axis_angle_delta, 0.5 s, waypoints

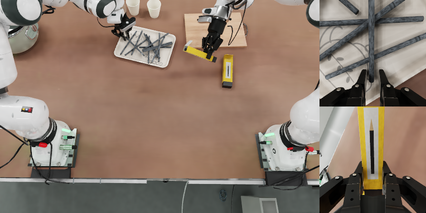R 387 -187 114, -82 30 -48, 57 44 -70, 30. L 571 237 18, -8 -7 -99, -64 77 0, 22. Camera -222 21 1028, 35 2 -94, 2 -100 -1

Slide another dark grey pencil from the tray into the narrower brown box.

right position: 0.0 0.0 0.0; rotation: -0.58 0.44 0.68 0.2; gripper: 0.0
left position: 0.0 -0.2 0.0; rotation: 0.67 0.24 -0.70 0.2; gripper: 0.0
